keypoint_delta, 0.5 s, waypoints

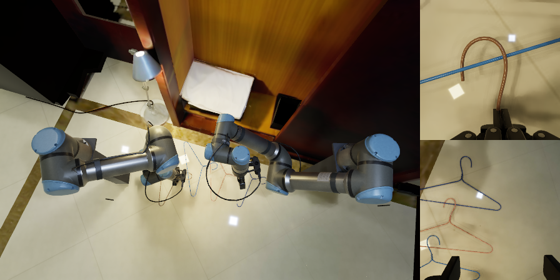R 156 1299 213, 11 98 -16, 13 -18 -98, 87. L -216 1738 287, 17 98 3, -12 6 -99, 4. Camera 1785, 0 95 31, 100 0 0

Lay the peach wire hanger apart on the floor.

L505433501501500505500501496
